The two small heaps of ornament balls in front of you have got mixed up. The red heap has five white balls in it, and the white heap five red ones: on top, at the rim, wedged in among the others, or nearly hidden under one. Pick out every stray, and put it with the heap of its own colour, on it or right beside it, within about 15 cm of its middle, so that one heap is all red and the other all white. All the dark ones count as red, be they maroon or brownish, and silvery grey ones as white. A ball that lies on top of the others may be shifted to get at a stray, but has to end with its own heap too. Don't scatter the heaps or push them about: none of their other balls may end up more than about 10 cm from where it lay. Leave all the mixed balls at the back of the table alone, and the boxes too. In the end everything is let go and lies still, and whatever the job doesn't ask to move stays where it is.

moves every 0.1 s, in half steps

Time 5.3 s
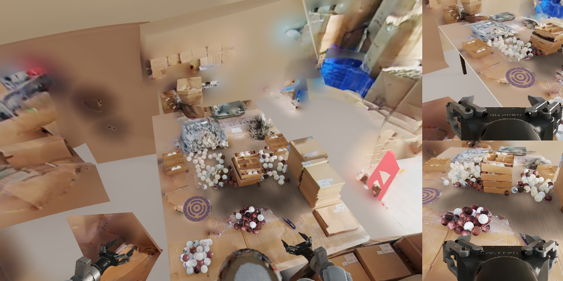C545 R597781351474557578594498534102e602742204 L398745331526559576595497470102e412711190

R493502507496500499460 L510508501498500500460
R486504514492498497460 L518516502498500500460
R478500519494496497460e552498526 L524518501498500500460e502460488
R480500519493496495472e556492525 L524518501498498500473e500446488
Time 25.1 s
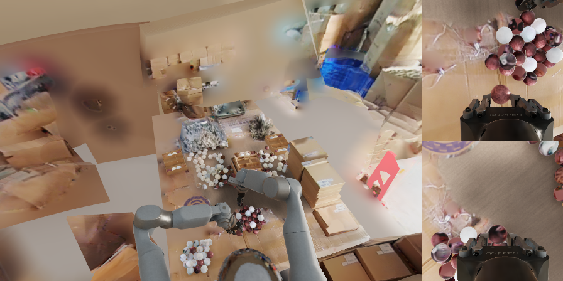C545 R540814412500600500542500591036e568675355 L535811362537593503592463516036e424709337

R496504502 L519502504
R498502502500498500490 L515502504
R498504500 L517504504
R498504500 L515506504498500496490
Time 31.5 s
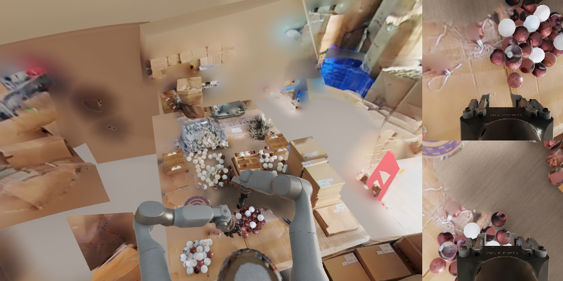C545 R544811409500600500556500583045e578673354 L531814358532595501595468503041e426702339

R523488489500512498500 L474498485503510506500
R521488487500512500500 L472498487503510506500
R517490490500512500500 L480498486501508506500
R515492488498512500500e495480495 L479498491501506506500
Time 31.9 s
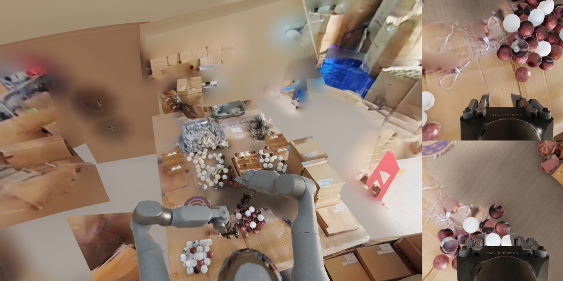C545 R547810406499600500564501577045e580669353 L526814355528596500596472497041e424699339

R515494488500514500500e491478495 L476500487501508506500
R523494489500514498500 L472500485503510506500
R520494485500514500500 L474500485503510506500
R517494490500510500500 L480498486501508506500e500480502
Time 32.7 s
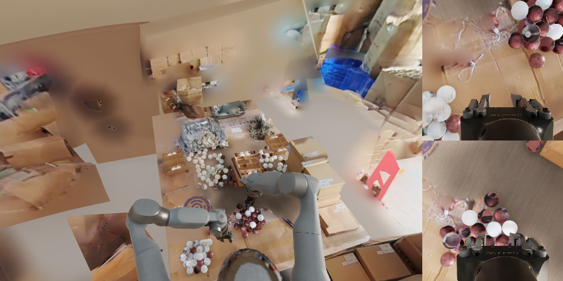C545 R554809402500600500577500564045e580663351 L516814350520598499597480484041e423694338

R517496490500512500500 L480500488501508506500
R517496488500512500500 L480500488501508506500
R519496488500514500500 L476498487503510506500
R520496485500514500500e501484494 L472500485503510506500
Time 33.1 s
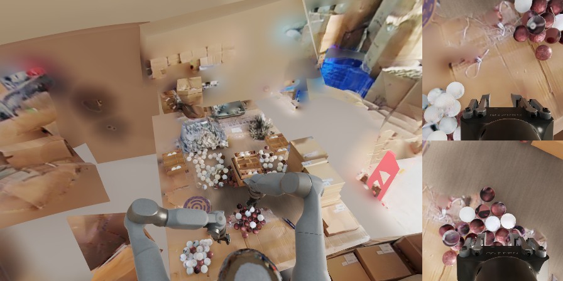C545 R557808399500600500582500557045e583662350 L511814348516599499596484478041e422692338

R520496485500514500500e499484494 L474500483501510506500
R519496490500510498500 L480500488501508506500e502482500
R517498490500510500500 L479498491501508506500e502480500
R519496488500514500500 L478498487503508506500
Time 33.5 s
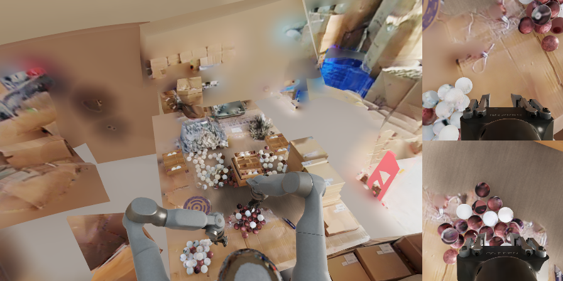C545 R560808397500600500587500550045e583660349 L507814346512599499596488473041e421690337

R522496485500516500500 L474500485503510506500
R519496488500514500500 L474500483501510506500
R517498488500510500500 L478498489500508504500
R515498490500510500500 L480500488500508504500
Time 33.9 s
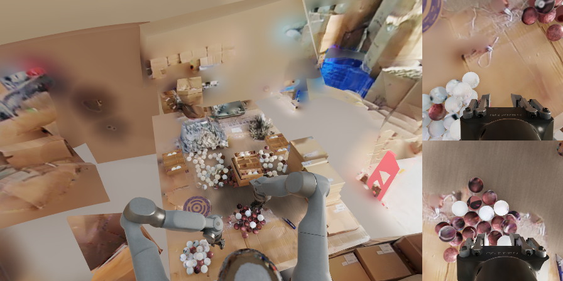C545 R563808394500600500591500542045e586658348 L502814343508600499594492467041e420688337

R517498490500512500500 L480500488501508506500e504482501
R517498490500512500500 L480500488503508506500e506480501
R515498490500512500500 L485500490502506504500
R513498490500510500500e528500495 L484502488500506504500
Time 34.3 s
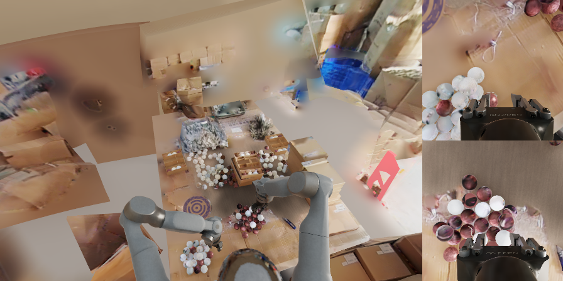C545 R566808393500600501594499534045e588657347 L498815341505600500593496463041e420685337

R513498492500508500500e530502494 L485500492500506504500
R507498491498508502500 L487500494
R505500491 L487502494500504502500
R507500495500504500500 L487504496
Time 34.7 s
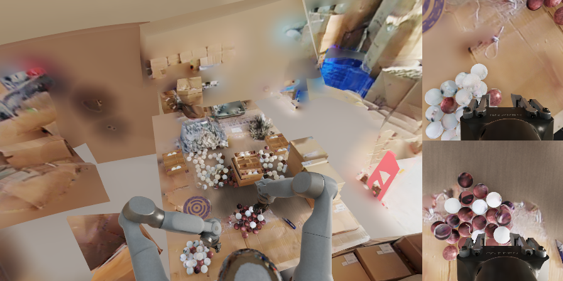C545 R567808391500600500595500530045e591658347 L496815340503600500592497460041e420685336

R507500495 L491504495500504502500e506488503
R509500495500504500500 L493504495e508486503
R509502495500506500500e520504496 L493502495502504502500
R510502497e522506495 L491504495
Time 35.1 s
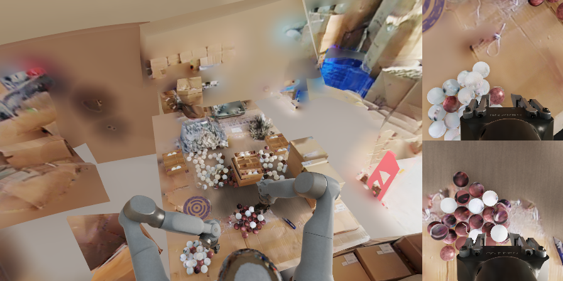C545 R569808391501600501596499528045e593658346 L494816339502600500591499458041e421683337

R503502494500504502500 L493504495
R503504492500504500500 L491504495500502502500
R505502491498504500500 L493504495
R507502493498504500500 L493504493500504502500
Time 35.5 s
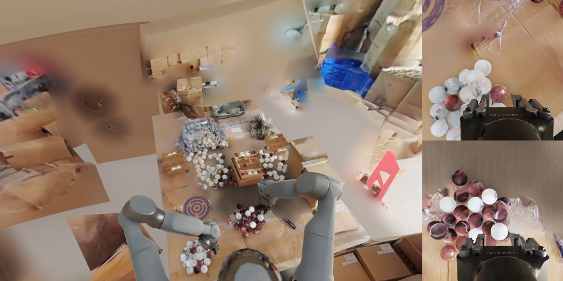C545 R570809389500600500597500526045e595658346 L492817339501600501590500457041e421683337

R507502495 L491504493
R509504495500504500500 L491504493500504502500e508490503
R507504495 L493504495e511490505
R505502495
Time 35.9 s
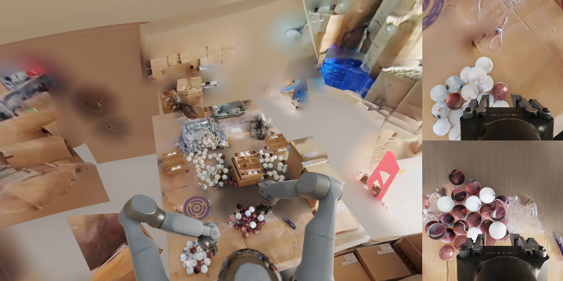C545 R571809389500600500597500524045e596658346 L491817338500600501590501456041e421682337

R501500496e512502497
Re512502497
hold
hold
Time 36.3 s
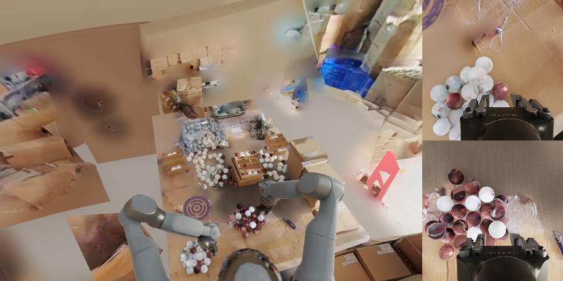C545 R571809389500600500597500524045e597659345 L491817338500600501590501455041e422682337

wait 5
L500506500500502500500
L502512500500504500500
L500514498
L500512498498504500500
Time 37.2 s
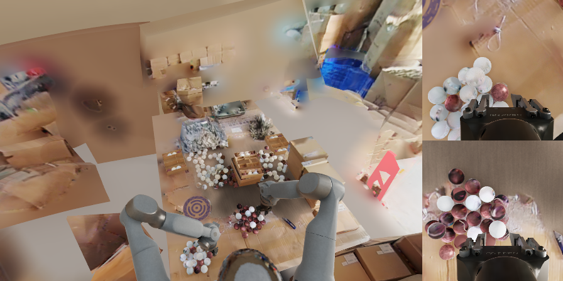C545 R571809388500600500597500524045e597659345 L491819337500600501588500453041e422683337

L500512500
L498512500e515496506
L498512500e515494506
L496508502
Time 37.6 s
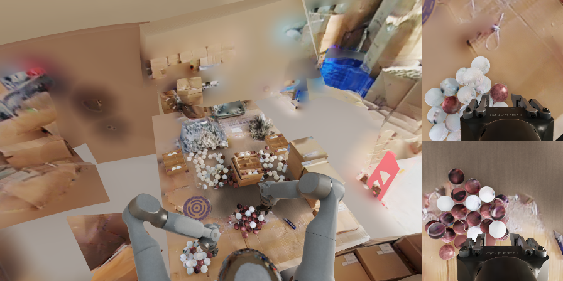C545 R571809388500600500597500524045e597659345 L491821337500600501588500452041e424683338

L499510504
L498508502
L498508500
L500510502
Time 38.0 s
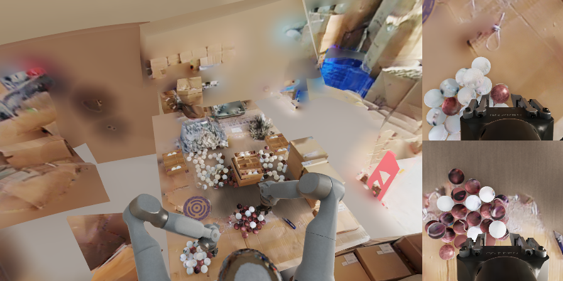C545 R571809388500600500597500524045e597659345 L491823337500600501588500452041e425683339

L500512500e513500506
L498510502e515496506
L496510502
L499506504
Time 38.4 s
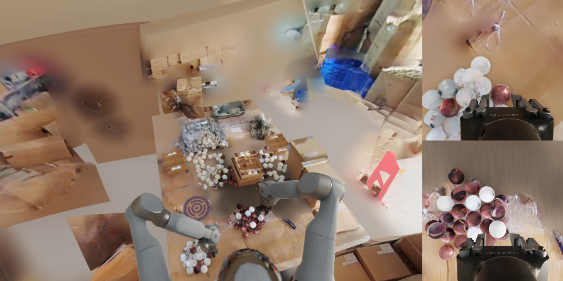C545 R571809388500600500597500524045e597659345 L491824337500600501588500452041e427683340

hold
hold
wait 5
L500500500500498500484
L500500500500498500484
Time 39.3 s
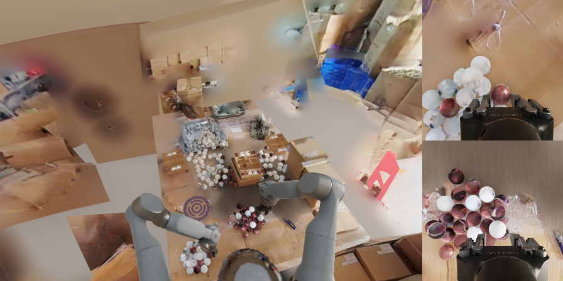C545 R571809388500600500597500524045e597659345 L491825337500600500588500453036e427684340

L500500500500500500489
L500498500500500500489
L500486502500500500489
L500476504
L502470504
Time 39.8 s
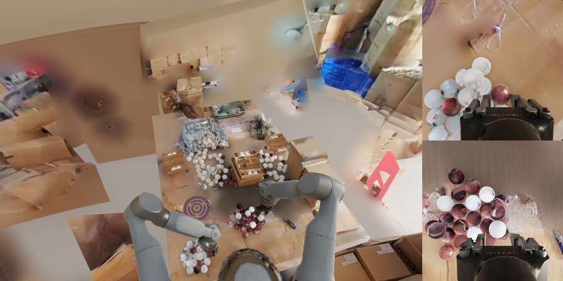C545 R571809388500600500597500524045e597659345 L491822338500600500588500453036e426682339

L502478500
L505480505
L505478511500500498490
L508474517501500496490
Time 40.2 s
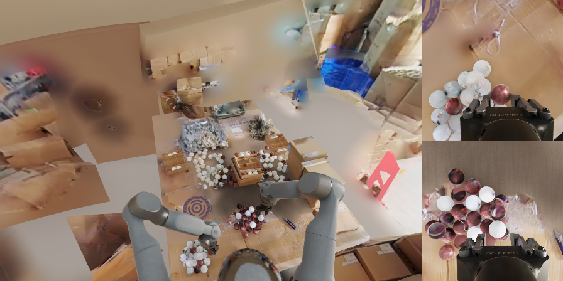C545 R571809388500600500597500524045e597659345 L492817340501600501588500453036e425679338

L508474515
L509476511500498496490
L512482517501498494490
L513488521
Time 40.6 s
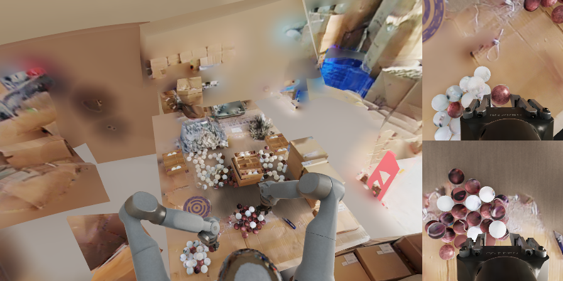C545 R571809388500600500597500524045e597659345 L494813343504600501589497454036e424676337

L513490527500500496490
L516490528499500494490
L514490529501498494490
L513492527
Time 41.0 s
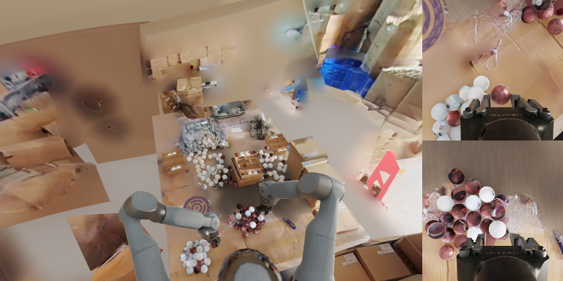C545 R571809388500600500597500524045e597659345 L497812347507600501589494454036e424676337

L514496529501500496490
L516498528501500494490
L514500529501498494490
L513500527e513492504
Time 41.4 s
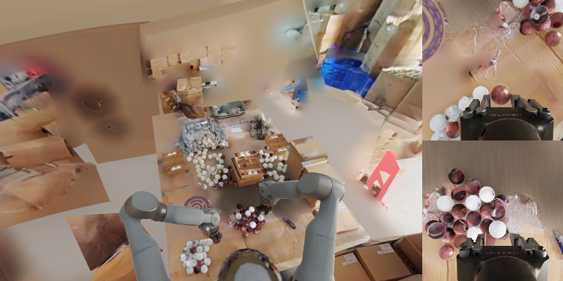C545 R571809388500600500597500524045e597659345 L500811353511599501588491454036e424676337

L513498527500498496490e515488504
L512498529499498494490
L510500529
L512500529501500496490
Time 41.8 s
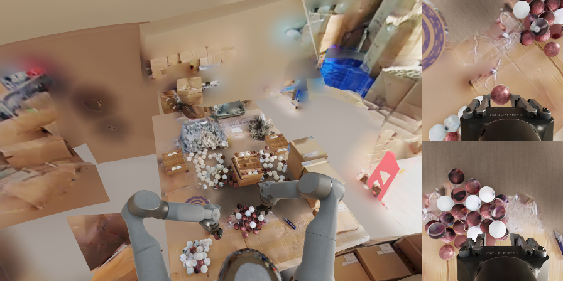C545 R571809388500600500597500524045e597659345 L503811358514599501588488455036e426676338

L515500526501500494490
L513500527501498494490e517490504
L513500527e519488506
L512498529500500496490
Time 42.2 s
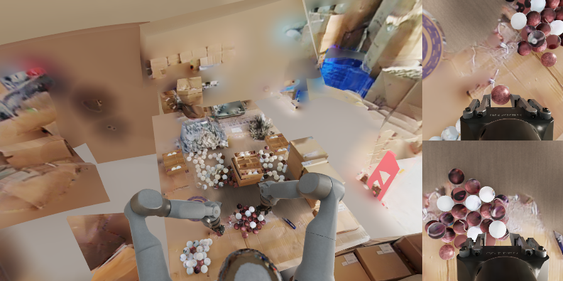C545 R571809388500600500597500524045e597659345 L506811363518598502588485455036e429675339

L514500529499498494490
L512500529
L513500527501500496490e515496506
L515498526501500494490e517494504
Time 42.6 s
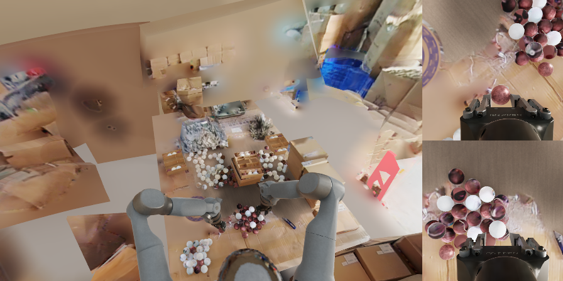C545 R571809388500600500597500524045e597659345 L509811368522598502588481456036e430676340

L510500529501498496490
L510500531501498496490
L513500527499500494490
L513500527
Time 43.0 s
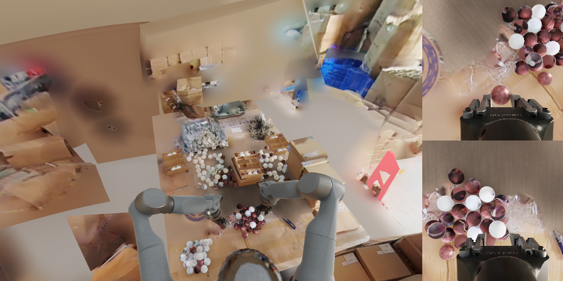C545 R571809388500600500597500524045e597659345 L511811374525597502587478456036e432677341

L514500529501498496490
L516498528501498494490
L515500526e517498506
L514500529501500496490e521496507
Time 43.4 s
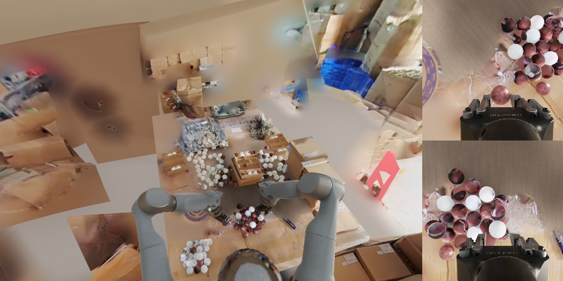C545 R571809388500600500597500524045e597659345 L515811378528596502587475457036e434679342

L514498529501500494490
L508500531
L511502527500498496490
L515500526501498494490
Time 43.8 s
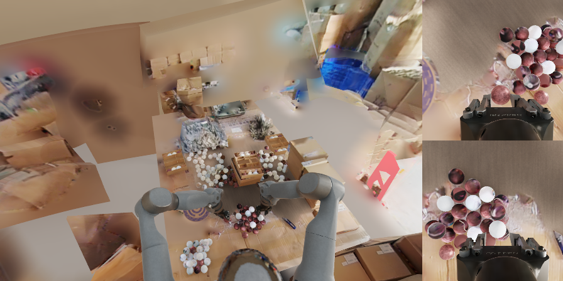C545 R571809388500600500597500524045e597659345 L517811384532595503586473457036e437680343

L512500529
L515500526500500496490e521502505
L517502524499500494490e523502505
L507504525
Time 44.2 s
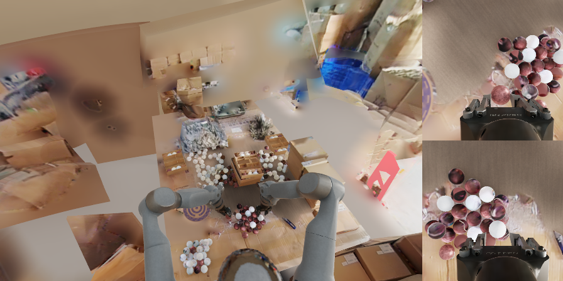C545 R571809388500600500597500524045e597659345 L520811389535594503585470457036e440681344

L505504522502498498490
L508504519501498496490
L508504517
L508502515500500496490
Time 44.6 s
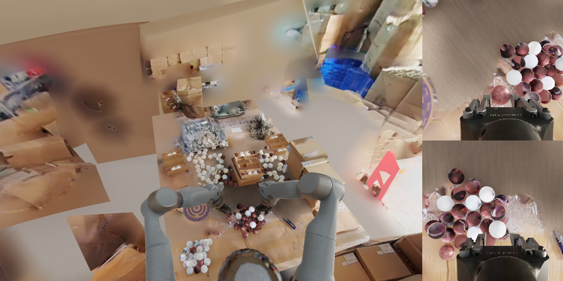C545 R571809388500600500597500524045e597659345 L522812392537593504585468458036e441683344

L509504511
L503508510e519498504
L505508507e519496504
L501506510
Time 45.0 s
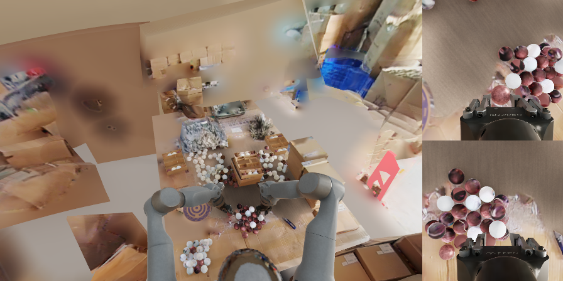C545 R571809388500600500597500524045e597659345 L523814394538593503585467458036e444684345

L501506510502498498490
L502508504
L500508504
L503508508
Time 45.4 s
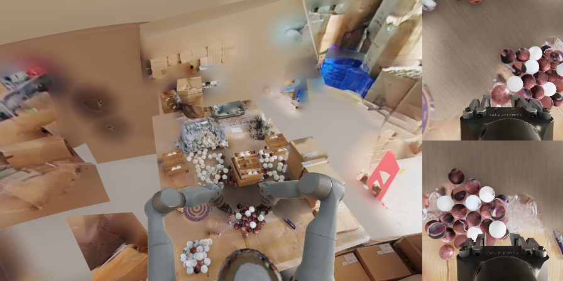C545 R571809388500600500597500524045e597659345 L524815396539592504585466459036e444685345

L503508506500500498490
L502508504
L501508506e514500502
L503508508e517498504
